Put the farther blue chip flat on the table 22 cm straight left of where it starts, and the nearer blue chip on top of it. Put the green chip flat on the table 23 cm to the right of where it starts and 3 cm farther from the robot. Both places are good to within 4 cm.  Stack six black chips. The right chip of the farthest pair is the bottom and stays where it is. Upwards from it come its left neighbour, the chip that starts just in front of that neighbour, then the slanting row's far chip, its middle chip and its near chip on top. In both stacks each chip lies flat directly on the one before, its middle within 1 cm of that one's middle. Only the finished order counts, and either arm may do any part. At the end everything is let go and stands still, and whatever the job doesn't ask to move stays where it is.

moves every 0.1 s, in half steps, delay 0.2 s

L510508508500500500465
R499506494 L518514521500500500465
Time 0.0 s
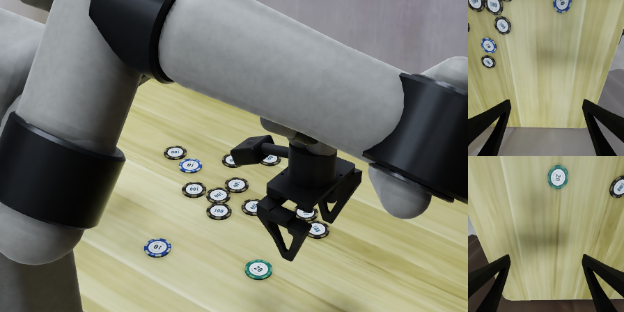C536 R525662434501600498561501579089e536574360 L450650489501600503441503419089e374565475

R499506494 L534528532498502500479
R499504496 L546536538
R499502496 L533526522e538516521
R501502496 L532528519e538514519
L540534531
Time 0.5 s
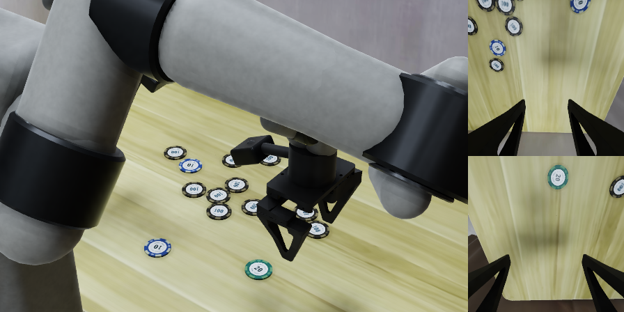C536 R525662434501600498561501579089e536574360 L457656496500600502441502419053e381571480

L543540535
L544542531
L545544534498504500500
L540542531
L538544528
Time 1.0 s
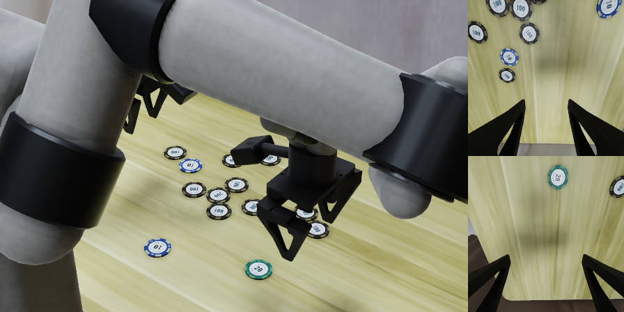C536 R525662434501600498561501579089e536574360 L467666505500600502440502420053e391578485

L540548527
L537546526
L535544522
L532540521
L526534518498502500500
